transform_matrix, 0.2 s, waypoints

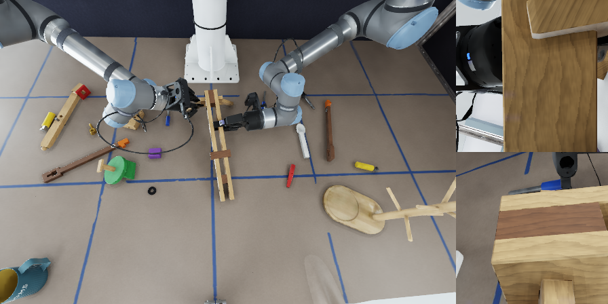R 310 -48 85, -39 67 -64, 90 12 -43, 15. L 428 12 101, 15 -99 1, -28 -5 -96, 45. Camera 807 5 703, -41 7 -91, 6 100 5
right matrix: 0.210 0.897 -0.388 0.310 0.735 0.116 0.667 -0.048 0.644 -0.426 -0.635 0.085; gripper: 0.015
left matrix: -0.948 -0.283 0.149 0.428 -0.141 -0.050 -0.989 0.012 0.287 -0.958 0.007 0.101; gripper: 0.045

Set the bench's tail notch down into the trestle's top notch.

right matrix: 0.196 0.902 -0.386 0.310 0.732 0.127 0.669 -0.048 0.652 -0.413 -0.635 0.085; gripper: 0.034
left matrix: -0.947 -0.283 0.151 0.428 -0.142 -0.051 -0.988 0.012 0.287 -0.958 0.008 0.102; gripper: 0.005
